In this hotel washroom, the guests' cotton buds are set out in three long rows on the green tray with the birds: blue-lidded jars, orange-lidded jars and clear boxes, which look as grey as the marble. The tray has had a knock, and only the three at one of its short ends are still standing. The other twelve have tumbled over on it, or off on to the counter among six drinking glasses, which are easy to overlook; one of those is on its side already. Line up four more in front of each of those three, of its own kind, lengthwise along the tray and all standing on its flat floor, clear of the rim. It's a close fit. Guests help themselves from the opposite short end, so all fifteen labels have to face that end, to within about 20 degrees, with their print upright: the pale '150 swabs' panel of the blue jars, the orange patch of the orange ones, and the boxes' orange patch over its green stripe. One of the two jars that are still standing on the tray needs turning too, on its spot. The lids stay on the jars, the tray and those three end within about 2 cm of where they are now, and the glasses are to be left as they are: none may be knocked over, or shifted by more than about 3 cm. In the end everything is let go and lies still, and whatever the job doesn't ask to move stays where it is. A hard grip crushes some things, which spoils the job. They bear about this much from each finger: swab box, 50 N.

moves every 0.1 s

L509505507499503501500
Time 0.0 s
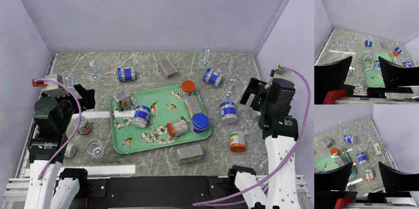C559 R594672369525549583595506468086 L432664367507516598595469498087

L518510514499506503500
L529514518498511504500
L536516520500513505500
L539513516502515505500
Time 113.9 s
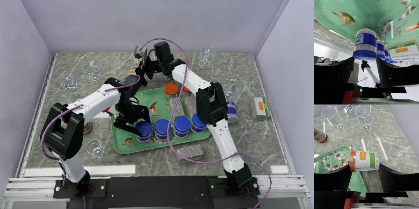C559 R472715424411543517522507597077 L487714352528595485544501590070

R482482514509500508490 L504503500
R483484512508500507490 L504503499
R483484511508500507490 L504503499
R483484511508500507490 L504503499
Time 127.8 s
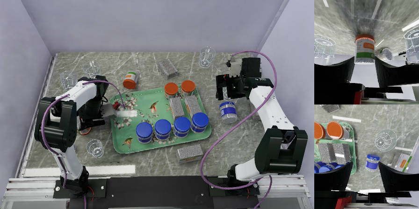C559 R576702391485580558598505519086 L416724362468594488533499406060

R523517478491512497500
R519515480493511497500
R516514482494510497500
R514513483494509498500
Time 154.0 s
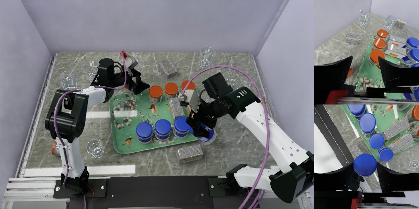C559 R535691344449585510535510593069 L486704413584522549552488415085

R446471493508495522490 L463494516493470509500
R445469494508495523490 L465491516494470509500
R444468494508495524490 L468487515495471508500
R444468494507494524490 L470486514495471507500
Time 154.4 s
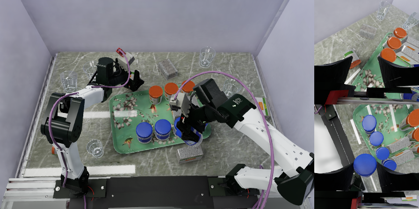C559 R522687339437577510527510596069 L477707418565535567574490434085

R443468493507494525490 L472485514496471507500
R442468493508494526490 L475488514496471507500
R442468492508494527490 L475493512496471507500
R445468493508494527490 L478497510496474506500
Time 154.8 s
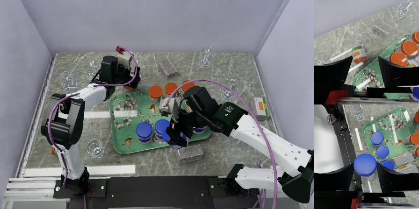C559 R509686335426567506518511598069 L471709422543545578589495455085

R448467495508495527490 L481501508497477504500
R453468496508496526490 L486502506497481503500
R458470497508496524490 L490504505498485502500
R458475495508495526490 L494506505498487501500
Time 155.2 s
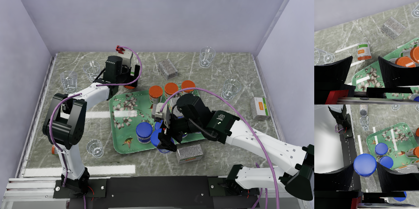C559 R499687331418557504512510599069 L467710423527550582595499469085

R457479493508495528490 L495508504498488500500
R460489492507494528490 L497507504498489500500
R464491492507494527490 L498504503499491499500
R468488495508495527490 L499500504500493499500
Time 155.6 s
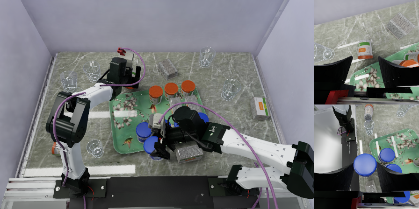C559 R494696327412548501507510599069 L467714423520553583597500476085

R470485497508495526490 L499498504501495499500
R474477499507496523490 L499496504501496498500
R476477500507497522490 L500495503502497498500
R479476500507497521490 L500495503502498498500
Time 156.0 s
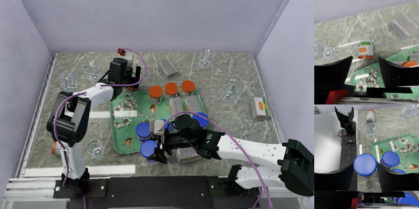C559 R491701326408539500503507600069 L466715423517553583598501479085

R481480498506497520490 L501495503502498498500
R483479500505497516490 L501495503502498498500
R484476500505497516490 L501495503502498498500
R484473501505497516490 L501495503
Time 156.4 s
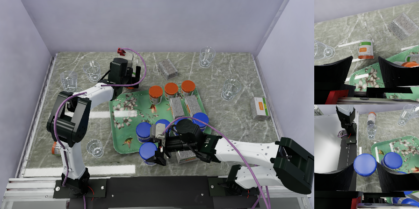C559 R489705325405533499501505600069 L466715423516553583598501481085

R486477500505497516490 L501495503
R487480499505497514490 L501495503
R487480499505498514490 L501496502
R487478499505498515490 L501496502
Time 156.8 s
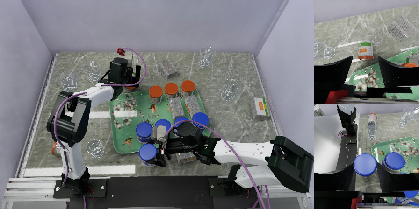C559 R489707324404530499500504600069 L466714423516552584598500482085

R487477500505498514490 L501497501
R487475502504498513490
R487472502504498512490
R487471502504498512490
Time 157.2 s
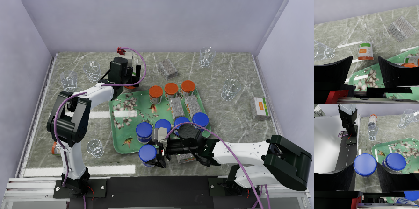C559 R489708324404527498499503600069 L466714424516552584598500482085

R488472502504498511490
R489473502503499511490
R490476502503499510490
R491479502503499508490
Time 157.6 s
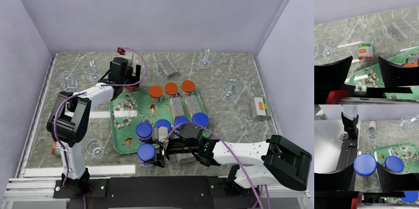C559 R487705324402522498498501600069 L466714424516552584598500482085

R493484502502499506490
R495488502501500504490
R496491502
R497493502
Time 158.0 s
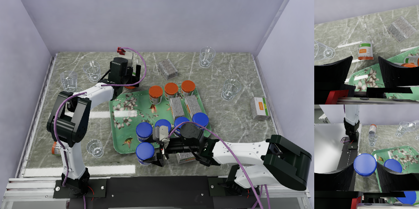C559 R486702324402518497497501600069 L466714424516552584598500482085

R498496502
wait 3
R500502500
hold
hold
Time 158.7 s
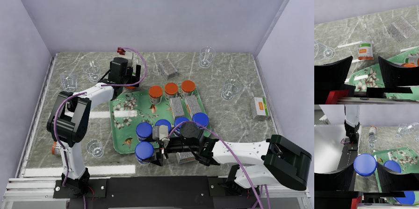C559 R486701324402517497497500600069 L466714424516552584598500482085

hold
R501502501
R501502501
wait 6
R501510501 L498515497498501500500
R501518502501501499490 L497529494496501500500
R501518501 L497530493496501500500
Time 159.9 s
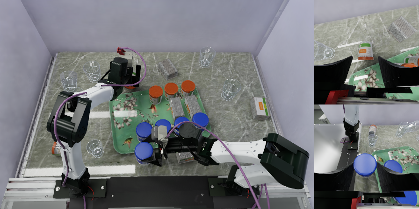C559 R485702324402518497497501600069 L466714424516551584598500482085

R503517501 L496537493496500500500
R504514499 L497539495496500500500
R504514499 L497538497
R504516499 L498536498
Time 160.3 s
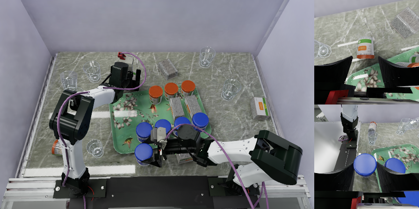C559 R485708324402519498498501600069 L466721422516554583598500482085

R504516499 L498531499499500499500
R504514499 L499527501
R504512499 L499523501501500499500
R504511499 L500521501
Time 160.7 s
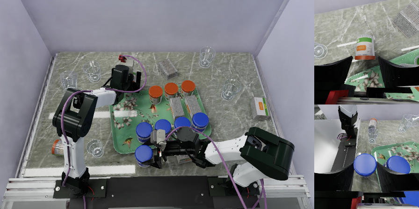C559 R485712325402520497498501600069 L466726424516552584598500482085

R504509499 L499518500
R505508499 L500514500500500499500
R505507498 L499513499
R505506498 L499513498
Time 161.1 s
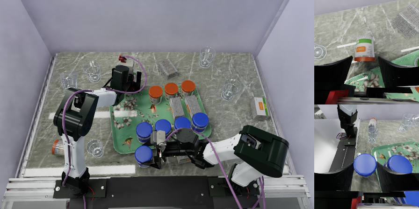C559 R485714325402519498498501600069 L466726424516551585598499482085

R505507498 L499514497
R506507498 L498515496
R506508497 L498516496498500500460
R506508496501499500490 L498515496497500500460
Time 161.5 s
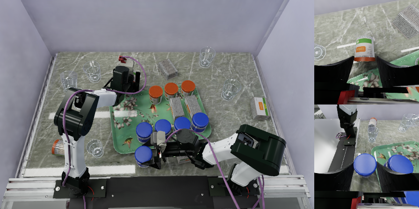C559 R484715325402518498498501600069 L466726425516550585598499482070

R506506496 L498512497498500500460
R506505496 L498510496497500500460
R506504496 L498510496497500501460
R506504496 L499510495496500501460
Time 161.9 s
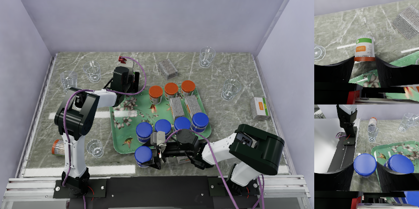C559 R484715325402518498498501600069 L467727425516549586598499482066

R506504496 L499510495496500501490
R505504497 L498510495496500501490
R503501498 L498510495496500501490
L499509495497500501490
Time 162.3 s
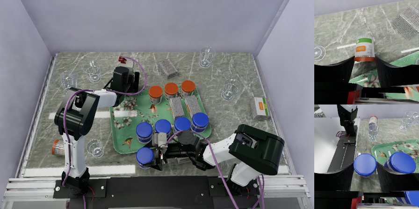C559 R486717324402519498498501600069 L467727425516549586598499482066

L499509495497500501490
L499509495497500501490
L498509495497500501490
R500500500500500500518 L499494499498500500490
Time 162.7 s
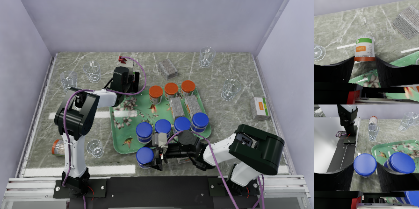C559 R486716324402518498498500600069 L467727425516549586598499482066

R500500500500500500518 L500480502500500500490
R500500500500500500517 L501468504502500499490
L501459502499498497490
R501502499 L500451500497495495490
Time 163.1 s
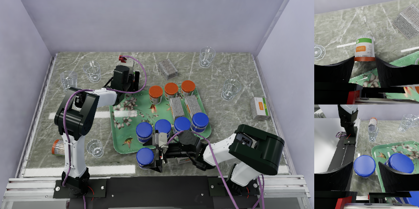C559 R486716324402517498498499600086 L467726425516552584598498483066

R501503500 L500447497493491491490
R501503499 L500444494491487488490
R501503499 L501443494490485485490
R501503499 L501441493491483483490
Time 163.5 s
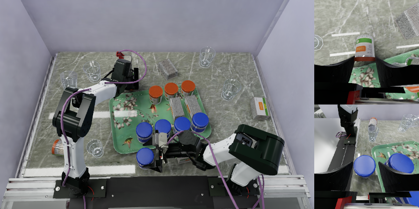C559 R486716324402517498498499600086 L467724421512564575599490492066

R497488501500500501500 L501441492491482483490
R494473503501500503500 L501442491492482483490
R493470503501500504500 L501445495496486486490
R492462504501500504500 L500447494496486485490
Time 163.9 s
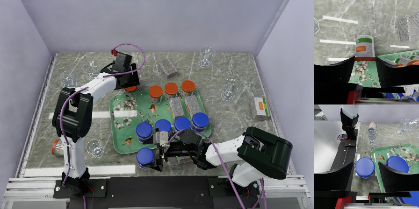C559 R485710324401514498498498600086 L467720417509576564597478513066

R494463503 L500448492494485484490
R507466505500498496485 L501446492493484483490
R519465508502497493485 L502445492492483483490
R520477507501497491489 L503452494495487487490
